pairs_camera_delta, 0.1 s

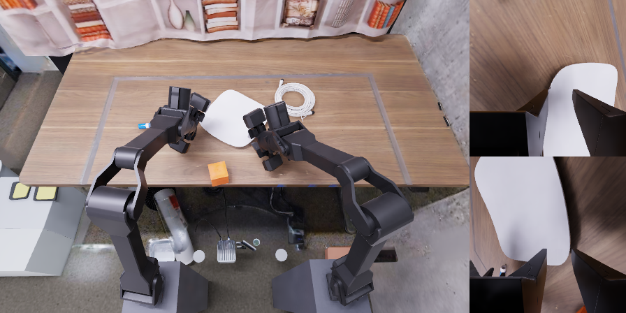R 56 -53 842, -43 -8 90, 40 87 27, 23. L -128 -113 871, 15 -18 97, 46 -86 -23, 23. Camera 775, 0 -48 -88

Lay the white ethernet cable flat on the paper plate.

R: position x=+0 y=+0 z=+0 grip=+1 | L: position x=-28 y=-10 z=+12 rotation rx=-5.8 ry=+0.4 rz=-4.8 grip=-1
